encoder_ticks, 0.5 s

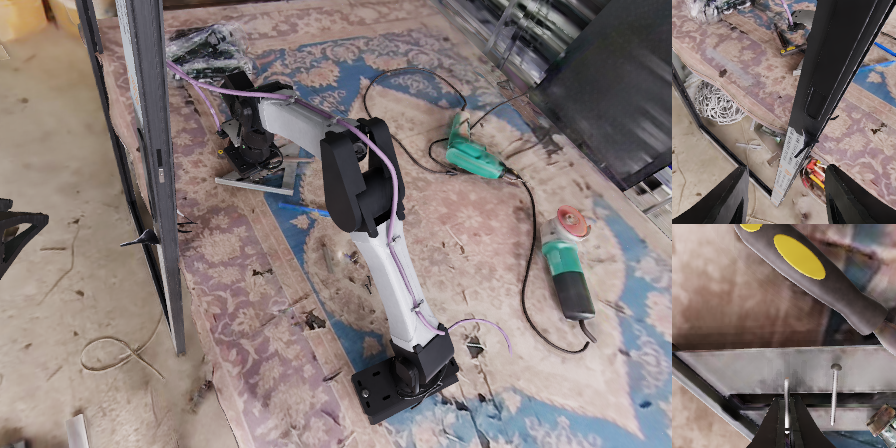R joints 15 144 121 -54 -1 -4, 517 -107 28, 20 8 -98, 33 -94 -1, 2. L joints 12 68 67 -49 42 38, 310 198 297, 60 -56 -57, -68 -74 2, 38. Camera 22 23 675, 40 -36 -84, -38 -90 20
2220,3691,3428,1428,2034,2000,2,2180,2819,2806,1488,2527,2479,38

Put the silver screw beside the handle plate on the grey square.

2219,3693,3428,1433,2047,2003,0,2180,2819,2806,1488,2527,2479,38
